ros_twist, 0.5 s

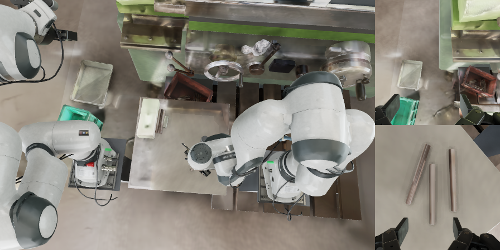R -17 -38 74, 0 -1 -100, -69 -72 0, 70. L 352 480 463, 48 0 -88, 0 -100 0, 89. Camera -140 7 1242, 26 1 -97, 8 -100 1

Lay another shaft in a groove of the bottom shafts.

right_twist: {linear: {x: 0.036, y: -0.030, z: -0.057}, angular: {x: 0.01, y: 0.00, z: 0.00}}
right_gripper: {position: 0.027}
left_twist: {linear: {x: 0.000, y: 0.000, z: 0.000}, angular: {x: 0.00, y: 0.00, z: 0.00}}
left_gripper: {position: 0.089}
